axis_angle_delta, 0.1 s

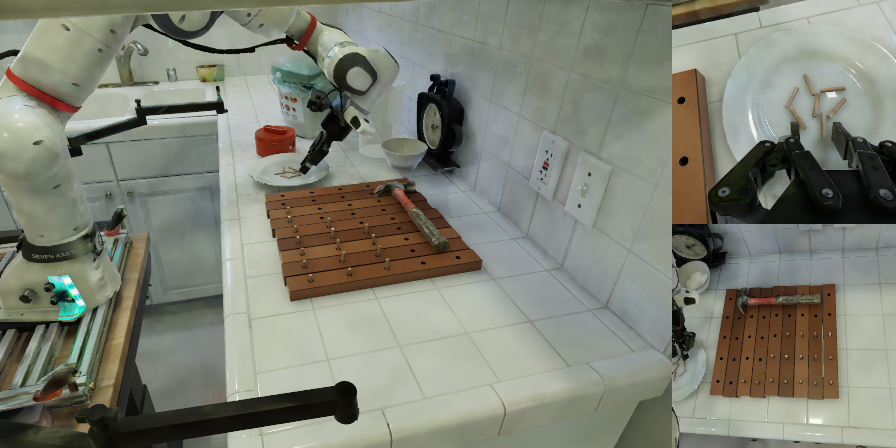R 504 264 30, -61 9 -78, 22 97 -6, 39. Camera 344 -796 500, 19 83 -52, 97 -23 0

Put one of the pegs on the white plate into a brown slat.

position: 0.4 1.1 0.3; rotation: 1.00 0.01 0.03 3.2; gripper: 3.9
